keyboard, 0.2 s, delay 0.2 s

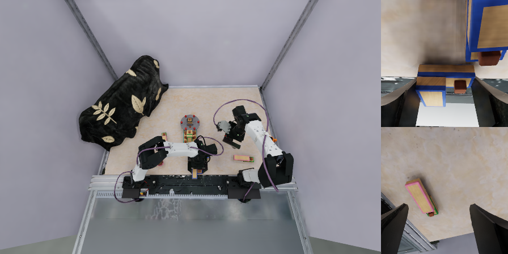R 248 847 366, -18 98 7, 38 0 92, 83. L 20 962 217, -3 100 -9, 100 2 0, 63. Camera 979, -2 88 48, 100 2 0

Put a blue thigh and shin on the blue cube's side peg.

L> d2 r20 s9 q1 x40
